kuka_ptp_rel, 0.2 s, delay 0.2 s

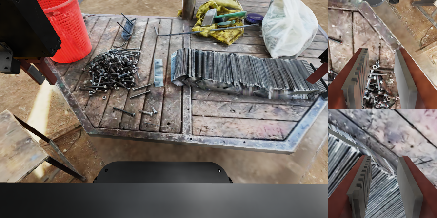R joints 66 77 -61 -88 -23 -77 -6, 393 -382 140, 1 1 -100, -57 82 0, 20. L joints -94 95 87 -106 -6 -78 -1, 351 257 170, 0 -1 -100, 0 100 -1, 20. Torso joints 132. Base. Head 0 57. Camera 109 0 417, 55 0 -83, 0 -100 1

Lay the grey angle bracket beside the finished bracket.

R: GRIP(18.0)
SET_base({forward 9.0, left 2.6, turn_left -0.17})
